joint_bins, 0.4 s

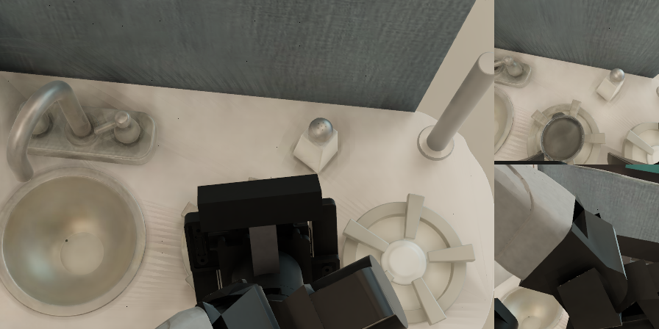R joints -62 62 25 -32 -44 -64, 167 -124 91, 74 10 -67, 17 -99 3, 74. Camera 13 -119 823, 32 2 -95, 7 -100 0

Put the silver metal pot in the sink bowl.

129 126 128 129 130 130 255
